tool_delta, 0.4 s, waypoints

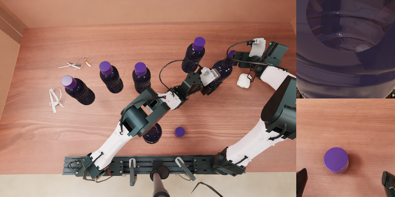R 454 707 451, 1 66 76, 100 1 -2, 91. L 302 709 337, 88 17 45, 45 -1 -89, 75. Camera 787, -2 95 31, 100 2 0

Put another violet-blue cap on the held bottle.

R493483536507501493501 L500500500500500500494
